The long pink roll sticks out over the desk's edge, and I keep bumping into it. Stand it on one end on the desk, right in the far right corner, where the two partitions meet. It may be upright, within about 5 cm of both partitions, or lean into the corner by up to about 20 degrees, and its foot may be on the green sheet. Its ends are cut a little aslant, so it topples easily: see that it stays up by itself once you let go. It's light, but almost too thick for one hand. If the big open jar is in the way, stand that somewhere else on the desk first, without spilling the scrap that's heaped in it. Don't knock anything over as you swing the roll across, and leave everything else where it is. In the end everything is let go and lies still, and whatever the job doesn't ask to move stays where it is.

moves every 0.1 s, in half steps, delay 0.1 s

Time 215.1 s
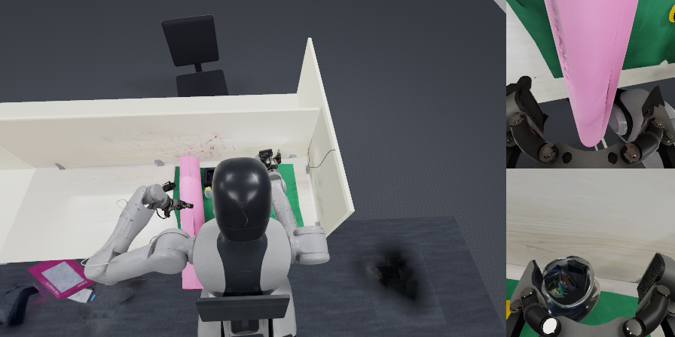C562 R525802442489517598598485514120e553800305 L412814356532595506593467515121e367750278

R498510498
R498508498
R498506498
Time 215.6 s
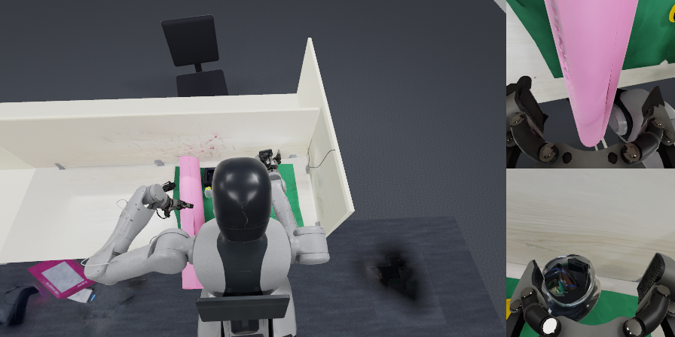C562 R525802442488517598598485514120e553800305 L412814356532595506593467515121e367750278

hold
hold
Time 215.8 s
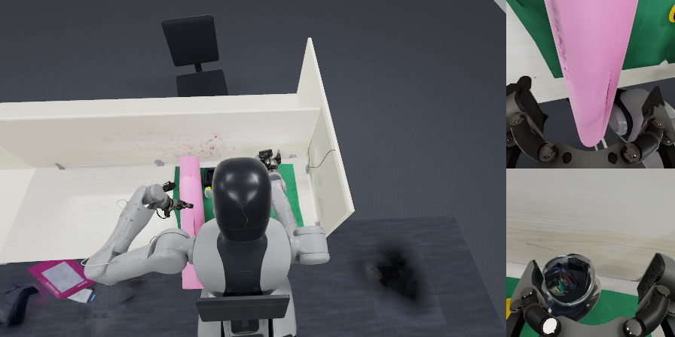C562 R525803442488518598598485514120e553800305 L412814356532595506593467515121e367750279

hold
R503500476 L506522501
R506498452 L512544502
R511498437 L516556499e496496518
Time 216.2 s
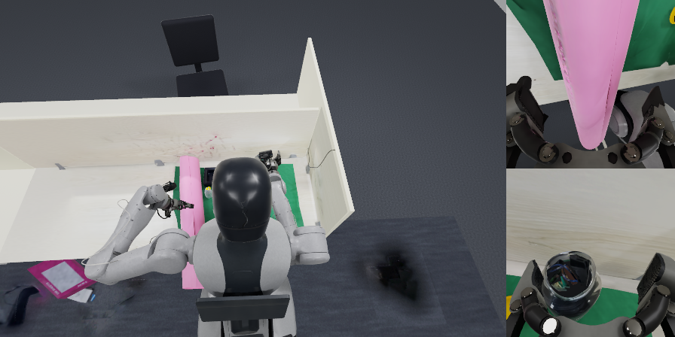C562 R525802439488518598598486515120e554800302 L413816357532595507593468515121e367750279

R511498433 L516556501e496496520
R514500431 L511550498
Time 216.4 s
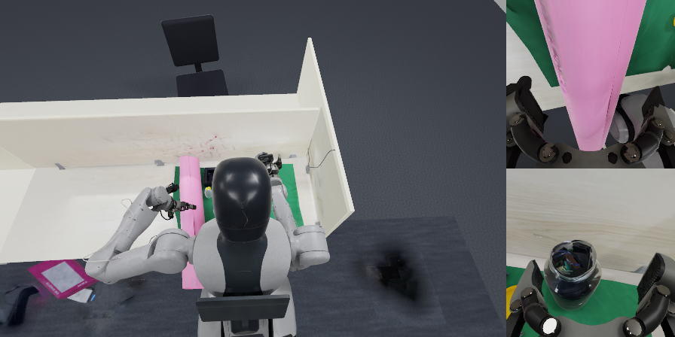C562 R526802433488518598598486515120e555800296 L414822357532594507593467515121e367750280

R514502429 L511542498
R522504431500498500500 L512534500
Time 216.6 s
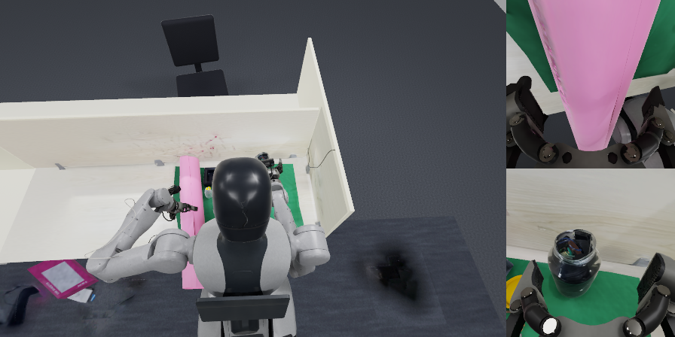C562 R527802426488518598598486515120e557800289 L415827357532595506593468515121e367751282

R524508433 L510532500
R533514437498498502500 L508526502
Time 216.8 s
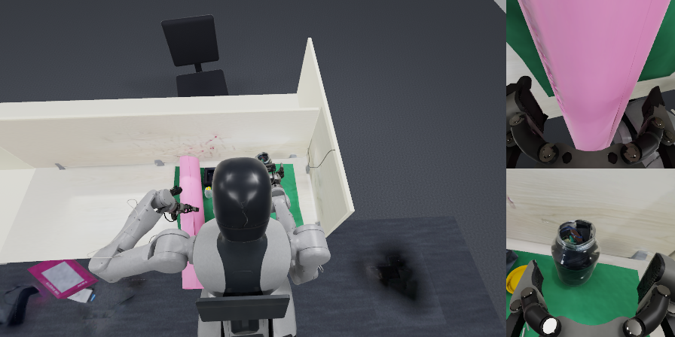C562 R528802419487517598598486516120e559799283 L416830357532595506593468515121e368753282

R536516440495498503500 L508522502
R542518443495498503500 L508520502
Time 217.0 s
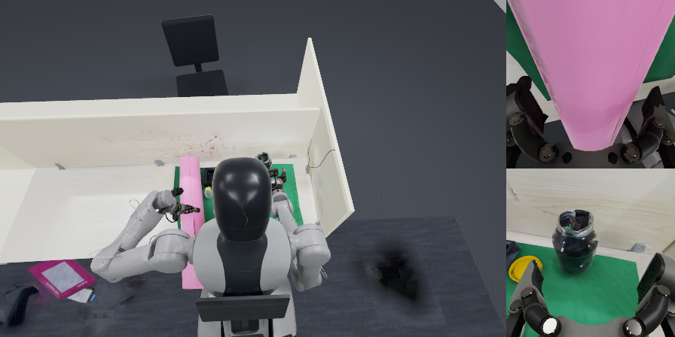C562 R531804413486518597598488517120e562797276 L417832357532595506593468515121e369755282

R542520443497496504500 L506520499e500504508
R542522443497496504500 L506518499e500502508
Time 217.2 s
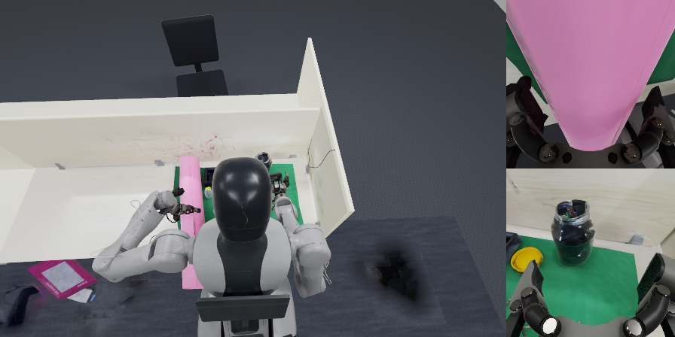C562 R535805407484519597598490518120e565794270 L418834358532595506593467515121e369756283

R544522444495496503500 L504518499
R542520445495496503500 L506518501
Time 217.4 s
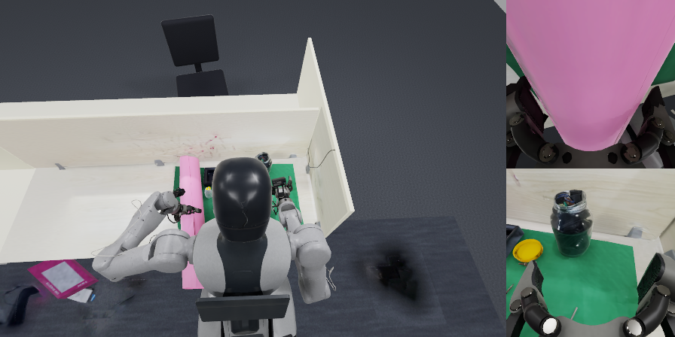C562 R538807403482520596598492520120e568792266 L418835357532595506593467515121e369756283

R542520445495498503500 L506518501
R536520450495498503500 L504512501
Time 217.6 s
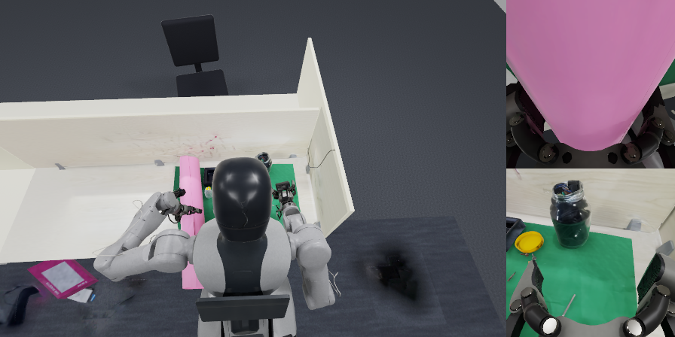C562 R541809397480521596597494522120e571789260 L419837358532595506593468515121e370757284

R533516458498498502500 L502506498
R527512465498498502500 L500504500500502500460
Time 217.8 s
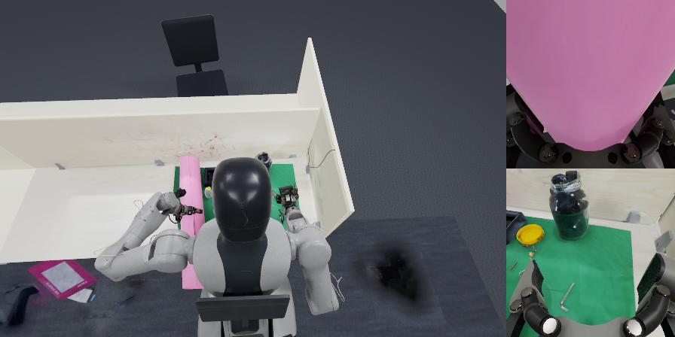C562 R545811391479522595597496523120e573784255 L419838358532595506593468515121e370758284

R524512470 L500502498500502500460
R521508478498498500500 L500502498500502500460
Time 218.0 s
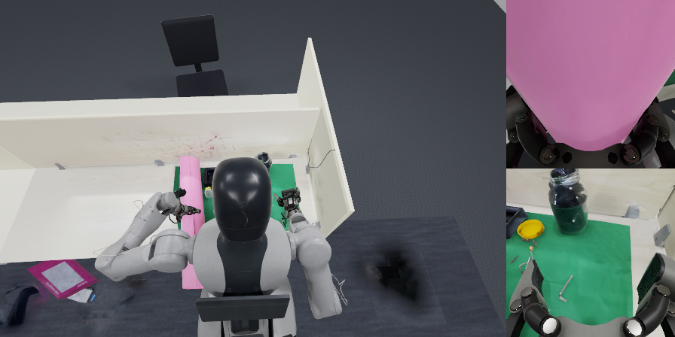C562 R548812388478523595597498523120e574781252 L419838358532595506593467515109e370758284

R516506479 L500502498500500500460
R516504483500498500500 L500502498500500500460
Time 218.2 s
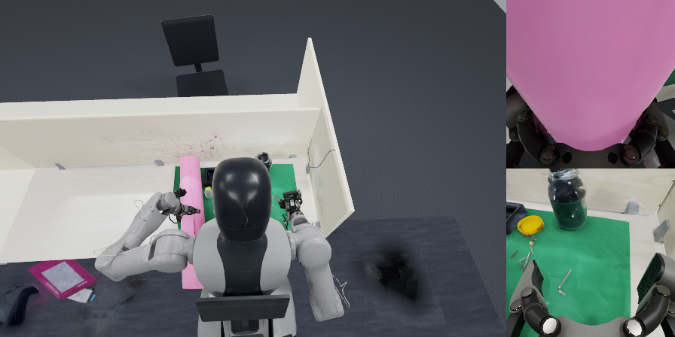C562 R549813385477523594597498524120e575780250 L419838358532595506593467514108e370758284

R513504484 L500502498498500500460
R510502492
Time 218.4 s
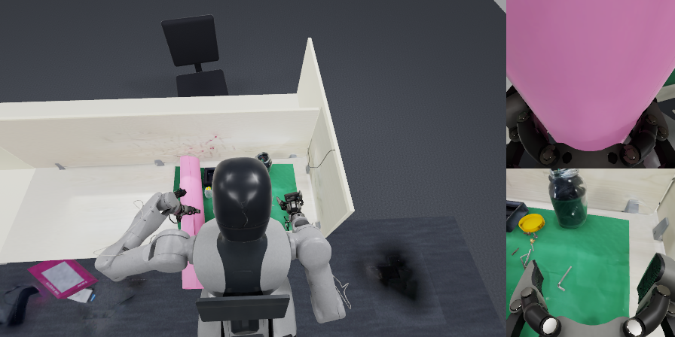C562 R551814384476523594597499525120e576778249 L419838358532595506593467514108e370758284

R507502493500500502500
R510502492
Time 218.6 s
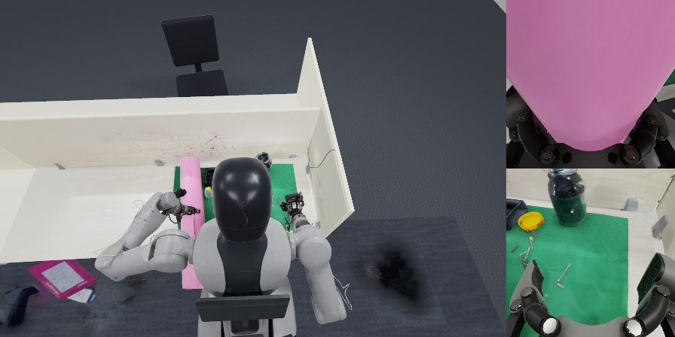C562 R551814383476524594597499525120e576777248 L419838358532595506593467514108e370758284

R510504492
R510504492
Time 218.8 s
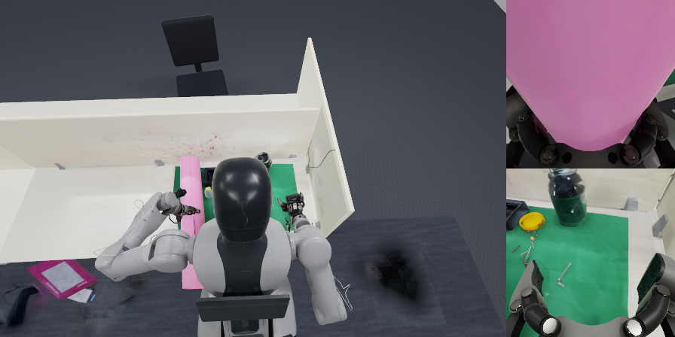C562 R552814382476523594597500525120e576777248 L419838358532595506593467514108e370758284

R510502492500498500500
R510502492
